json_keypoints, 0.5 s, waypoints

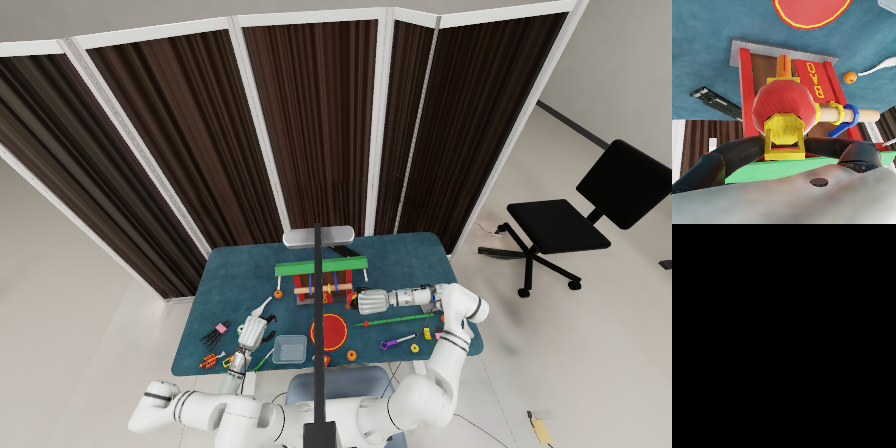R 372 -108 324, 57 35 -75, -35 92 17, 30, tips 2 102 111, -9 126 137, -14 82 80, -29 82 69, -48 84 66. L 314 221 266, 35 -65 -67, 78 -19 59, 30, tips -4 96 113, 14 121 137, 14 82 76, 29 81 63, 47 85 58. Camera -106 -20 1255, 69 -2 -73, -7 -100 -4
{"right": {"points": [303.7, -149.8, 413.3, 380.5, -130.5, 319.7, 363.1, -84.8, 328.0], "thumb": [1.6, 102.5, 111.4], "index": [-9.4, 126.4, 137.2], "middle": [-13.6, 82.2, 79.8], "ring": [-29.1, 81.9, 68.7], "little": [-48.3, 84.2, 66.1]}, "left": {"points": [271.8, 299.1, 346.7, 333.4, 216.0, 280.8, 294.1, 225.6, 251.1], "thumb": [-4.2, 95.9, 112.6], "index": [13.6, 120.7, 137.4], "middle": [13.9, 82.4, 75.7], "ring": [28.8, 81.4, 63.5], "little": [46.8, 85.2, 58.1]}}

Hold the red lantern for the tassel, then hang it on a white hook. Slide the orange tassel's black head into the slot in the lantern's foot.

{"right": {"points": [389.2, -155.7, 405.3, 435.6, -158.2, 294.3, 434.3, -138.3, 295.1], "thumb": [1.5, 102.2, 111.8], "index": [-9.4, 125.6, 137.0]}, "left": {"points": [271.8, 299.1, 346.6, 335.9, 215.4, 282.6, 291.6, 226.2, 249.1], "thumb": [-4.3, 96.3, 111.9], "index": [13.6, 120.0, 137.2], "middle": [13.9, 82.4, 75.6]}}
